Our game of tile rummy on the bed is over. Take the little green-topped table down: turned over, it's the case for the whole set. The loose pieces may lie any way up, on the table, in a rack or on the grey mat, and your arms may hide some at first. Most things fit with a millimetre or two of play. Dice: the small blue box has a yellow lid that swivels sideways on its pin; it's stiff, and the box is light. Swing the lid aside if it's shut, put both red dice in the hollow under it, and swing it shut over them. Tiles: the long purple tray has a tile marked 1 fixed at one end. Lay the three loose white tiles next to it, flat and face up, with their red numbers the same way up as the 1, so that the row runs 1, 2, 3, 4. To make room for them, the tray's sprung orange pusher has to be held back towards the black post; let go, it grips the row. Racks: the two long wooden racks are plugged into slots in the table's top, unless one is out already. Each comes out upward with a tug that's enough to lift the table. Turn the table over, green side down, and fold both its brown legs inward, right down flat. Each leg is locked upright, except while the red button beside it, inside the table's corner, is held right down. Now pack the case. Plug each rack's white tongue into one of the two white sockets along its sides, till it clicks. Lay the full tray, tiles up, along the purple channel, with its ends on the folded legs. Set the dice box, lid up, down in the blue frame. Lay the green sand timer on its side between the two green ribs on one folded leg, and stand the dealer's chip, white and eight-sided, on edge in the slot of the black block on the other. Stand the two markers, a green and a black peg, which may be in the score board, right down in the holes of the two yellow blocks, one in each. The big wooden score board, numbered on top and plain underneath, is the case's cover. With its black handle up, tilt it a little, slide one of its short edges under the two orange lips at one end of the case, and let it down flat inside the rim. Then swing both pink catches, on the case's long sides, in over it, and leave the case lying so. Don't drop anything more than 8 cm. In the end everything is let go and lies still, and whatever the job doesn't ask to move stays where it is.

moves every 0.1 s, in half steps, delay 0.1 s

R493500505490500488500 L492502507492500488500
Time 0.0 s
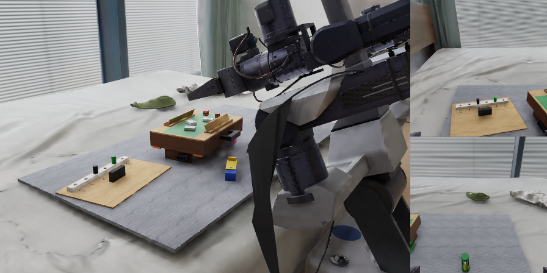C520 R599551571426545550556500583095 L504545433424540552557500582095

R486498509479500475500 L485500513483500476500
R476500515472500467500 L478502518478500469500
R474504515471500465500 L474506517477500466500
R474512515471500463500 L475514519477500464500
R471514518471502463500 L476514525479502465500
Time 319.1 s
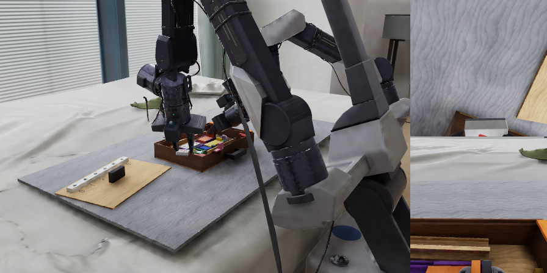C520 R507600539437561548560500580016 L491591477508592537402500520029

L513498570500518500490
L515500571500518498490
L515502571500518500490
L517504573498520500490
L518502569500518500490
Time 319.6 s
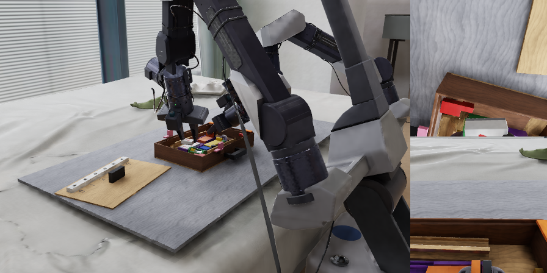C520 R507600539437561548560500580016 L493590493513592536406500533029

L516504569500518500490
L517504571498520498490
L515504571500518498490
L517504571500516500490
L518504569498518500490
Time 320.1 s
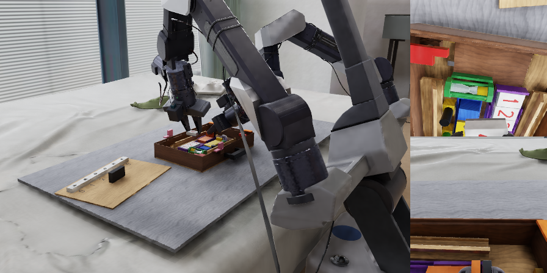C520 R507600539437561548560500580016 L495590510518592534411500546029

L518504569500518500490
L512506539500510500490
L512516529500510500490
L511522527498510500490
L510522531500510500490
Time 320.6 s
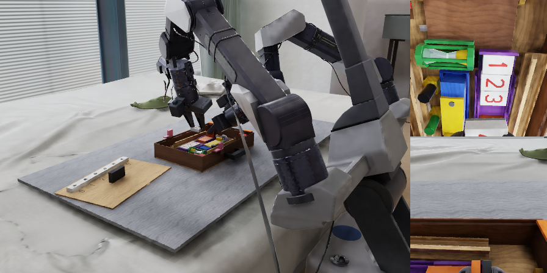C520 R507600539437561548560500580016 L497592522521592532416500555029

L511522523498510500490
L508518518498508500490
L509512516500506500490
L508514510
L507514504
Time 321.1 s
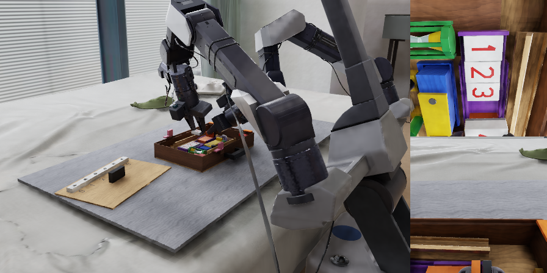C520 R507600539437561548560500580016 L498596526523592531420500559029

L503514503
L503514503
L502510500
L502504500
hold
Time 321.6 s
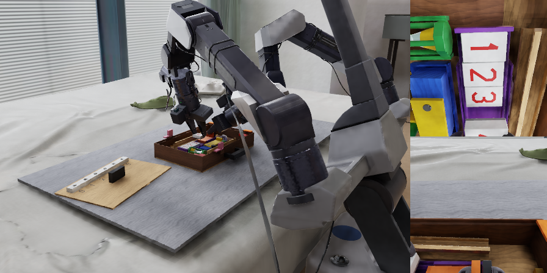C520 R507600539437561548560500580016 L499598527523592531420500560029

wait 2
L502502500
L502504500500504500490
L502508500
L502510500
L500512500
L498514500
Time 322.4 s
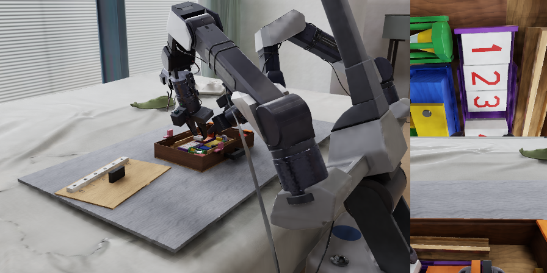C520 R507600539437561548560500580016 L499600527523593530421500561029

L498516500
L500518500
L500512500
L503508497
L503506497
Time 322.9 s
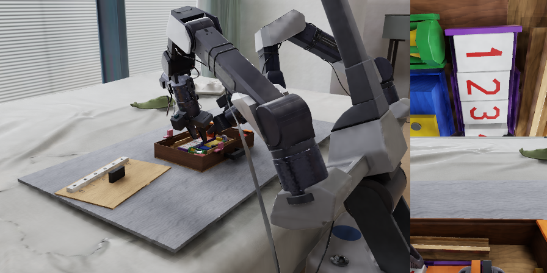C520 R507600539437561548560500580016 L499603527523592530421500561029

L498504500
L495502503
L496502501
L500502498
hold
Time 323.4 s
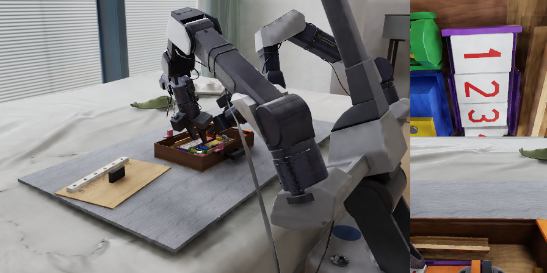C520 R507600539437561548560500580016 L499604527523592530421500561029

hold
hold
hold
L500500498500500500514
L500500498500500500506
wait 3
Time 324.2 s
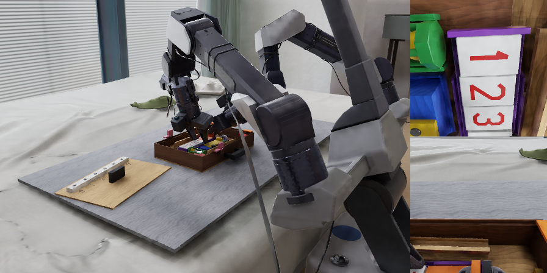C520 R507600539437561548560500580016 L499604527524592530421500561035

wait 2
L496490499
L495480495
L490462488
L485444484
R500504500 L471440471502504502493
R500508500 L461444461503508505493
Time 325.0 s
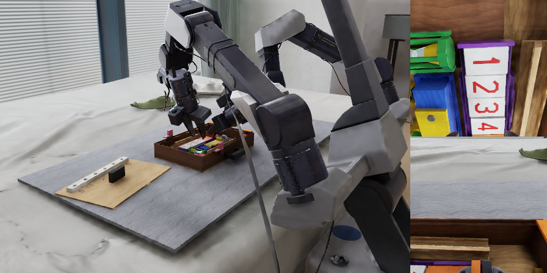C520 R507600539437561548560500580016 L497597524524593530422500562034

R500510500 L467462464503504505500
R500506500500500500517 L464480459503504505500
R500504500500500500517 L460492450503508505500
R500502500500500500513 L453498445501506504500
R510492492 L450496446501504504500
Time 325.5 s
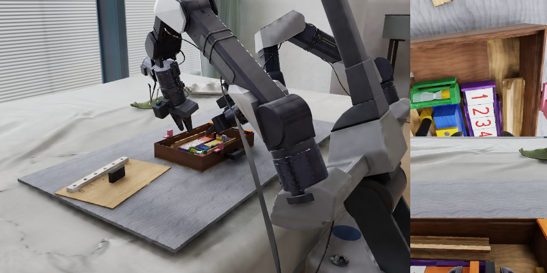C520 R507600539436561548560500580030 L488592514522593530427495568029

R520480484 L448494446503506505500
R524474476 L450496448503506505500
R532468468 L450498446503506505500
R540468466 L451496444503506505500
R543470464 L453496445503504505500
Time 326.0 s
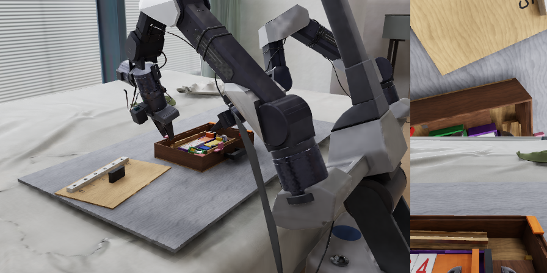C520 R512596535437560549561500579031 L477592501521593531432491573029

R531476482500488498500 L453496445503504505500
R522480501499478494500 L451498444503506505500
R517484514500480492500 L453500445501506504500
R519478525500476492500 L472500467502520509500
R523476525500470490500 L492498490507536514500
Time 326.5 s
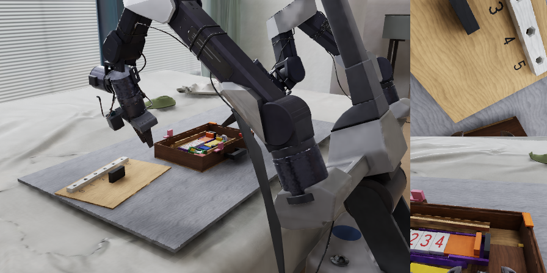C520 R519591532433564538548498588031 L465591488519593532440485578029

R526474530501470488500 L502498502514564521500
R522470529500470490500 L502498502516582528500
R524472530500470490500 L502500502516586530500
R526472530500470490500 L502498500516586530500
R527472528500470490500 L502498500518588529500
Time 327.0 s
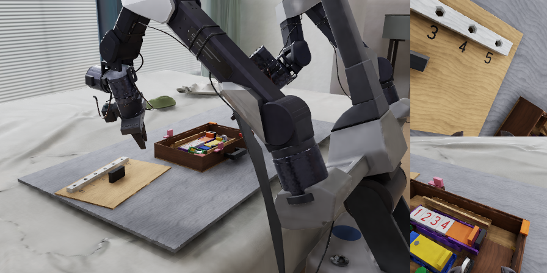C520 R524586536431571518519494598031 L465591487518593533506466594029

R524472530498470489500 L502498500516588528500
R524472530498470489500 L500500502516586530500
R524472532500470490500 L502502500518586531500
R524472530500470490500 L502502500518586531500
R524470530500470490500 L502500502516586530500
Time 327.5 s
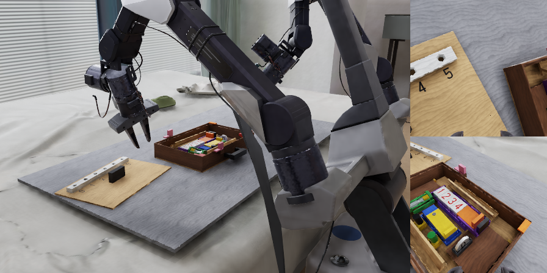C520 R531581540438578496487495599031 L465591488519593533581467548029

R520468531500470492500 L502500502516586530500
R518468531500472492500 L502500500518586531500
R520472531500472490500 L503500503513568523500
R520472529500470490500 L503500503509550516500
R517474526502474492500 L484500480506530510500
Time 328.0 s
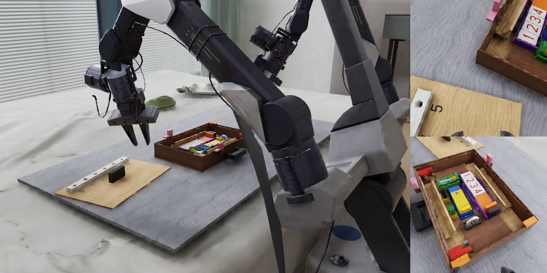C520 R538576545451584478457498590031 L464591487518593533597489477029

R513476525502478492500 L464498457503512505500
R512482519499482494500 L453500445501504504500
R505490515499492496500 L451502442501504504500
R502496509 L456502447502506502500
L459504452502504502500
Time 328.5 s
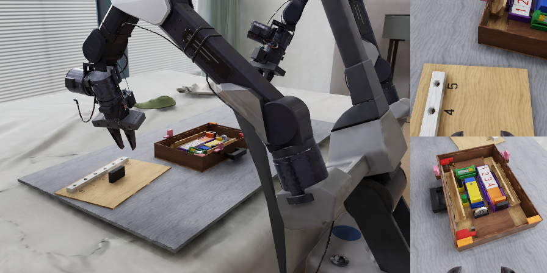C520 R541572549459587471443501582031 L456590477517593533593496463029

L470504467
L482514478500502502500
L489522485502504502500
L490524488
L492522488500502500500
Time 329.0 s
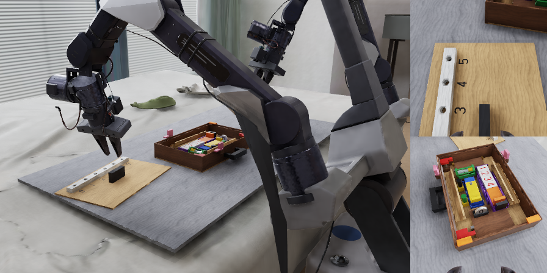C520 R541572549460587471443501582031 L449593471516593534592499461029

L494518490
L495514493
L495514493502502500500
L495514493
L495514493
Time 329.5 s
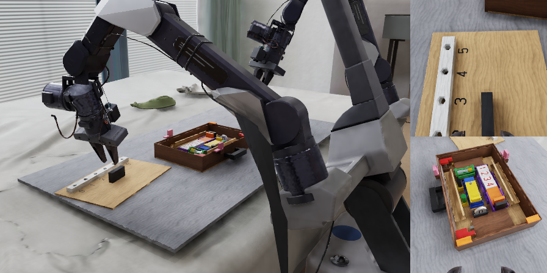C520 R541572549460587471443501582031 L448596469515593534591500459029

L499510496
L500504498
hold
hold
L507522516
L514542530
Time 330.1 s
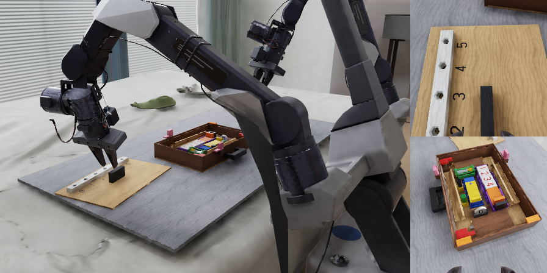C520 R541572549460587471443501582031 L447598468515593535591500459029

L521548527500504498500
L519540516
L511526506
L507516504
L507508506498500498472
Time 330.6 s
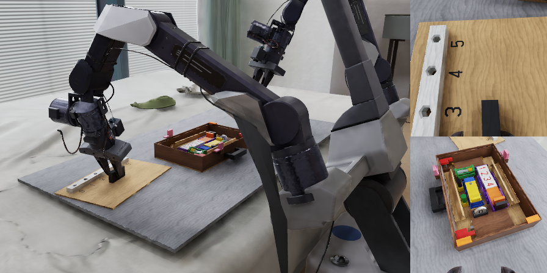C520 R541572549460587471443501582031 L449606472515592535591501458029

L505504505498500498472
L503504503498500500485
L503504503500500500489
L503504503500500500489
L501502504500500500489
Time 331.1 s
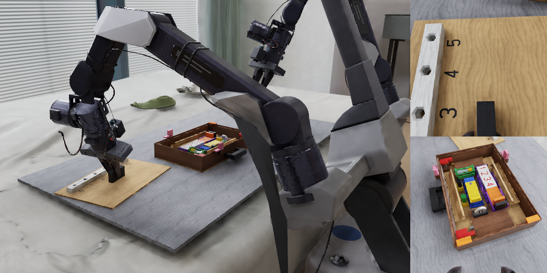C520 R541572549460587471443501582031 L450606472516592535591500458012

L501502504
L501502504
L503484503
L503464503
L503424505500502500490
L498386510502506502490
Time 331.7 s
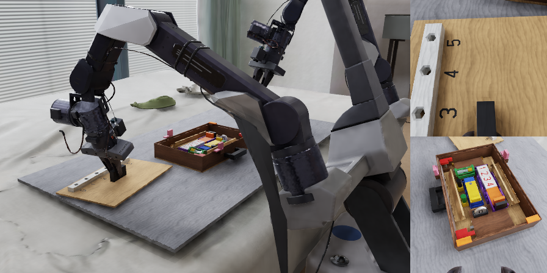C520 R541572549460587471443501582031 L451604471518593533591497458012

L514400530503508505490
L533434546503506505490
L552460552502508500490
L558478552502510500490
L556488551502508502490
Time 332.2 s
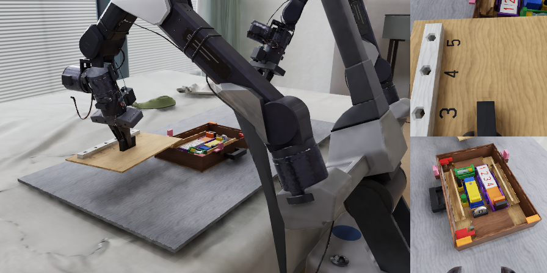C520 R541572549460587471443501582031 L458588478519593533589498454012

L559490556504508501490
L541490538504506501490
L541492538502506500490
L546492543500506502490
L561492556502510500490
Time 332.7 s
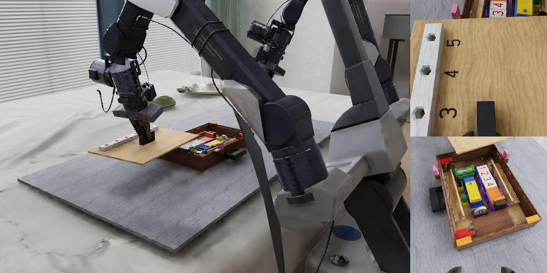C520 R541572549460587471443501582031 L468588488519593531587499451012

L542492540504506499490
L541492538504506499490
L546494543502504500490
L561492556502508500490
L543492538502508500490
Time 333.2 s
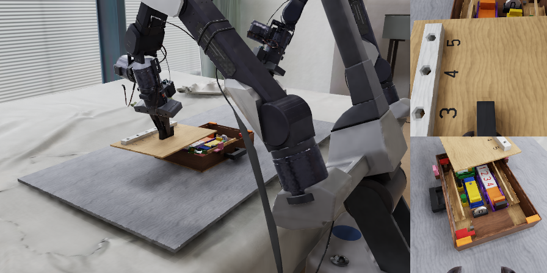C520 R541572549460587471443501582031 L480587498521593531585499447012

L541496536502508500490
L544498540
L555496549502506498490
L544494540502508498490
L530504531502506500490
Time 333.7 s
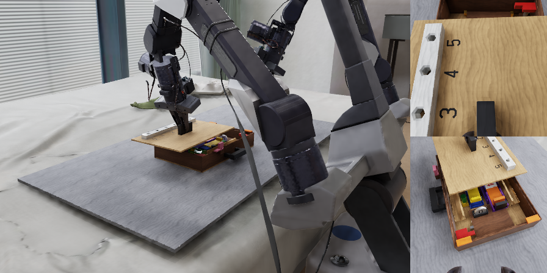C520 R541572549460587471443501582031 L491587507522593530582499443012

L524510524
L522512519
L519510516502504500490
L515508516
L514506513
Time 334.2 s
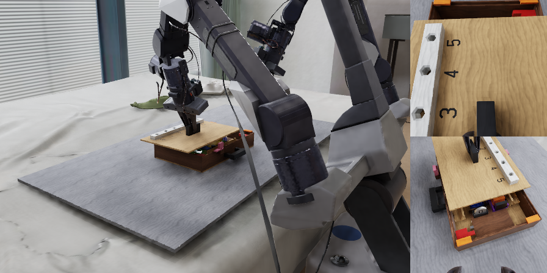C520 R541572549460587471443501582031 L496590512523593530581499441012

L514506511
L514504511500502498490
L514504511
L510502510
L507498508
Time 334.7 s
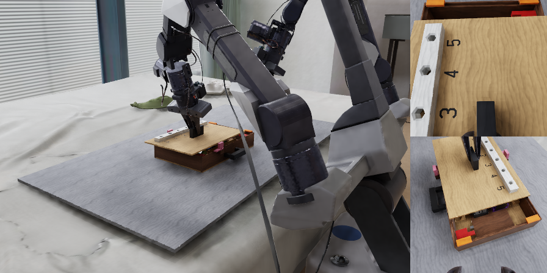C520 R541572549460587471443501582031 L498592513523593529580499440012

L503496505
L501494504
L502494502
L501494504
L502496502
L501494504
L502496502
L502496502
L502496502
L502496502
L502496502
L502496502
L516490520495502505490
L529484535490502508490
L533492536495504505490
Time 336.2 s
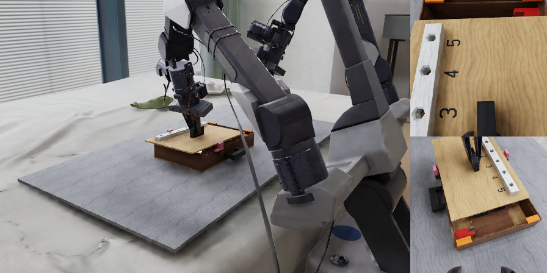C520 R541572549460587471443501582031 L499592515520594526581499441012

L524510522496504501490
L509520504
L502516502
L502510502
L497504503
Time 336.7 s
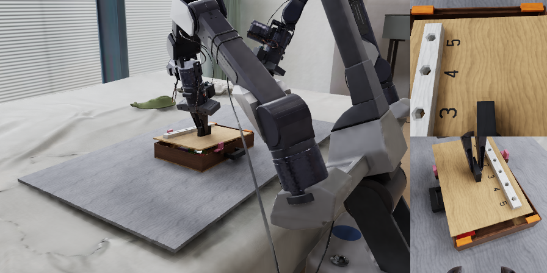C520 R541572549460587471443501582031 L503593519520595523579498439012

L493502505
L493502505
L491502504
L491502504
L493504503502500502490
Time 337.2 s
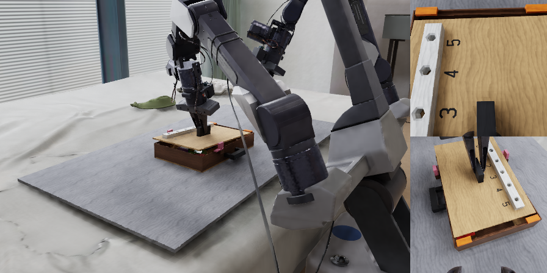C520 R541572549460587471443501582031 L502594520520595524580498439012

L496508499
L500508502503498503490
L502504502
L507502508
L509502514
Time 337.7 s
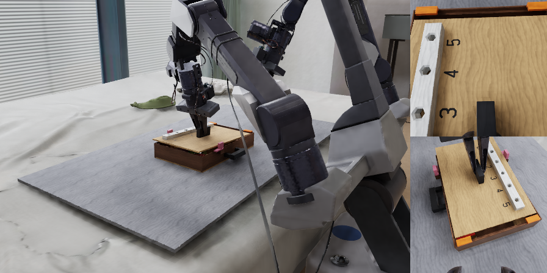C520 R541572549460587471443501582031 L503595520519595525580500439012

L508502512
L508502510
L508502512
L508502512
L505506507505502497490
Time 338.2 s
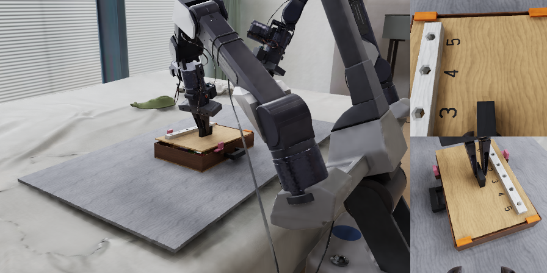C520 R541572549460587471443501582031 L504595522519595525580500440012

L502508500510500494490
L500508502510500494490
L498504500507500495490
hold
hold
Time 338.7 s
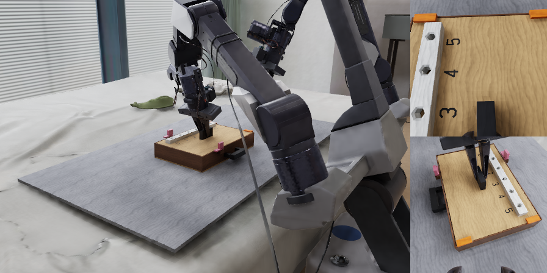C520 R541572549460587471443501582031 L504597523523593530580500440012

hold
hold
L500500500502500500515
L500500500502500500515
L500500500500500500511
hold
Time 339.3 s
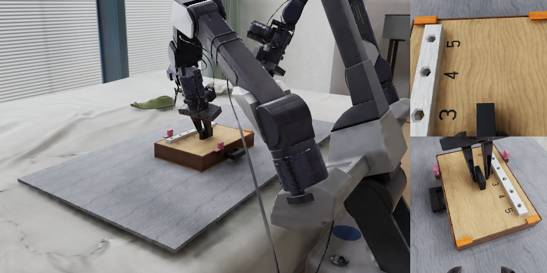C520 R541572549460587471443501582031 L505597523523592531580500440024

hold
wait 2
L497490495
L497480495
L493458494
L489440494
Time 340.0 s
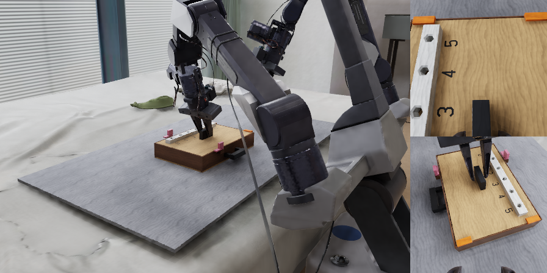C520 R541572549460587471443501582031 L505595522524592530580499439025

L501456467492500508500
L514478444482500517500
L526492446481502512500
L528496447481502512500
L523496443481500514500
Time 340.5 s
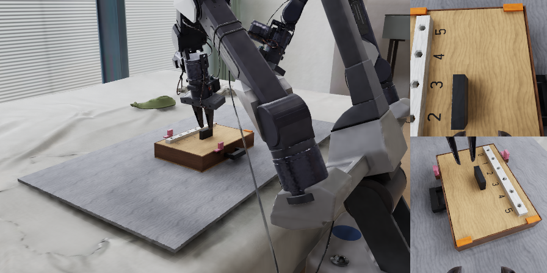C520 R541572549460587471443501582031 L505588512514597520580500440025

L526494448483502513500
L517492471492502507500
L513496476493502505500
L510498473490500506500
L514498474490502506500
